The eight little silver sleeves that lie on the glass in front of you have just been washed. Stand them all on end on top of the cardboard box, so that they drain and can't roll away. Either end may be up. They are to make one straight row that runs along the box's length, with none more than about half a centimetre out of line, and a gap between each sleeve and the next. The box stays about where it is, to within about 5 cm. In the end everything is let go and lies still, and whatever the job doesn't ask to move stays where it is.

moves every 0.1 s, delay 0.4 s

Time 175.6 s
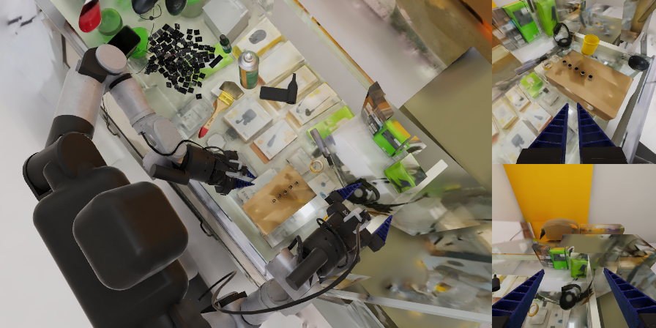C579 R576772280574524563565499424104e489797207 L504820300580557483476505403017e410761362

L494503508502501504500
L495503508502501505500
L491506509503501508500
L493506512504501508500e502490502
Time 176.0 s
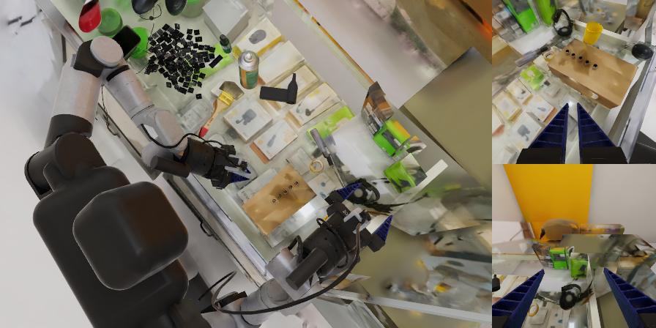C579 R576772280574524563565499424104e489797207 L500822304575564483474505404017e410755365

L493506511503501507500e501492502
L494506512503501508500
L492507512504502510500
L494506512504501510500
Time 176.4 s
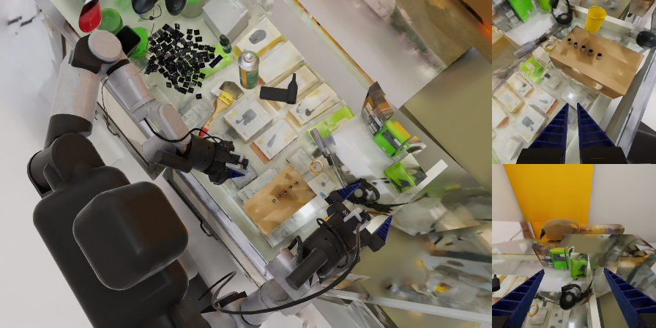C579 R576772280574524563565499424104e489797207 L497824308568572484471506404017e411750366

L494507511504501510500
L495507509504502510500
L496506508504502510500
L497506507504502510500
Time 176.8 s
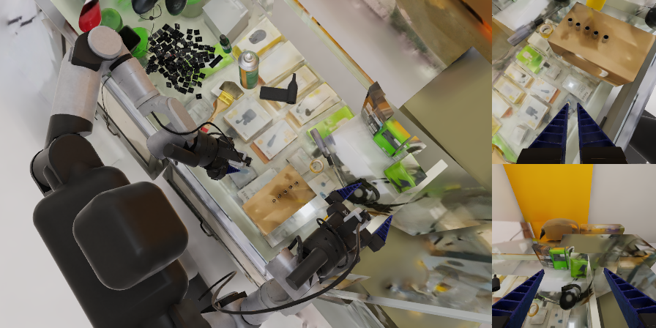C579 R576772280574524563565499424104e489797207 L494827312557581486468506405017e414745366

L497506506504502510500
L498506506504501510500
L499503504502501506500
L499503504502501506500
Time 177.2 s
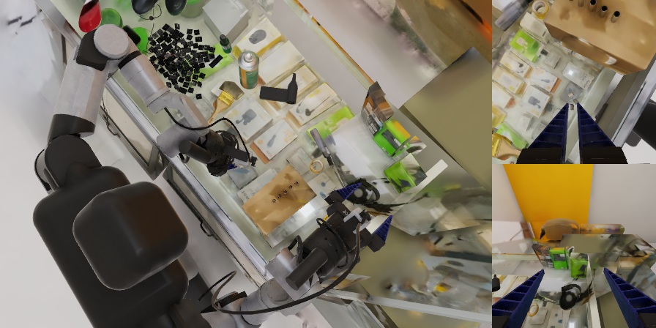C579 R576772280574524563565499424104e489797207 L492829314546588489465506406017e419742366

L497505504503501509500
L499505504504501509500
L500504504503501506500
L500504503502501506500e511505494
